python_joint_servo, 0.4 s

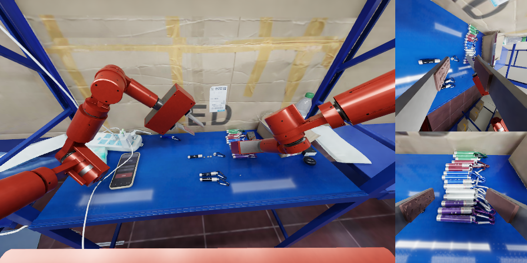R joints 41 98 -49 -101 70 40 117, 539 -199 40, 71 7 -70, 10 -99 0, 90. L joints -153 -97 134 -97 -52 92 -88, 523 4 153, 25 -66 -71, 11 -71 70, 42. Torso joints 557. Base. Head 0 38. Camera 107 2 462, 79 -1 -62, 0 -100 0
right.servo_j([0.723, 1.718, -0.849, -1.763, 1.219, 0.706, 2.036])
right.gripper.move(0.090)
left.servo_j([-2.679, -1.698, 2.345, -1.692, -0.900, 1.608, -1.541])
left.gripper.move(0.042)
torso.move(0.557)
base.move(0.000, 0.000, 0.000)
head.move(0.000, 0.663)

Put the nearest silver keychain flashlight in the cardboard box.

right.servo_j([0.633, 1.691, -0.821, -1.740, 1.151, 0.766, 2.038])
right.gripper.move(0.089)
